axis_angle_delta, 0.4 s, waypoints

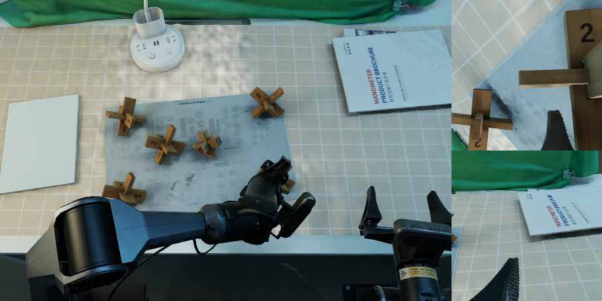R 181 -308 170, 98 -6 -21, -6 -100 0, 100. L 250 -80 66, 60 -16 -78, -59 57 -57, 43. Camera -21 -4 855, 38 1 -92, 2 -100 0

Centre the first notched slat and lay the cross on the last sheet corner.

right position: 0.0 0.0 0.0; rotation: -0.09 -1.00 0.01 0.1
left position: -0.7 0.6 1.5; rotation: -0.79 -0.31 0.54 0.4; gripper: 4.4
